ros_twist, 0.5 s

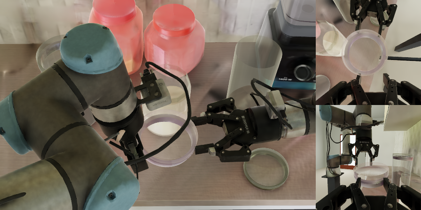R 483 -73 142, -15 99 -7, 99 15 3, 61. L 434 44 159, 6 -15 -99, -95 -32 -1, 60. Camera 12 0 861, 61 0 -79, -1 -100 -1

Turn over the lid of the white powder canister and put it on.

right_twist: {linear: {x: 0.001, y: -0.002, z: 0.029}, angular: {x: -0.55, y: -0.09, z: 0.01}}
right_gripper: {position: 0.060}
left_twist: {linear: {x: 0.001, y: -0.001, z: 0.022}, angular: {x: -0.05, y: -0.02, z: 0.01}}
left_gripper: {position: 0.060}
